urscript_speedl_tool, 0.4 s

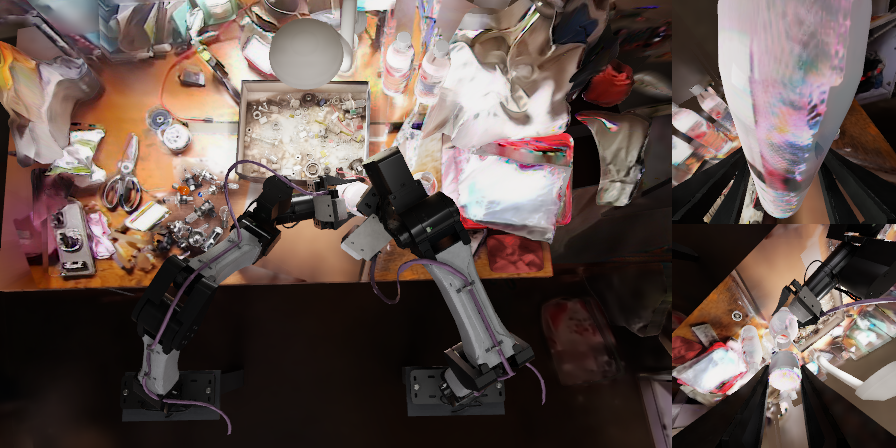R 70 916 243, -20 92 34, -78 -35 52, 31. L 33 1097 310, 95 20 24, 15 36 -92, 61. Camera 1254, 0 97 22, 100 0 0

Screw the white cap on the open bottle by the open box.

speedl(in_tool([-0.001, 0.003, 0.015, -0.02, -0.03, 0.01]), a=5) # right
rq_move(255) # right
speedl(in_tool([0.000, 0.000, 0.000, 0.00, 0.00, 0.00]), a=5) # left
rq_move(196) # left
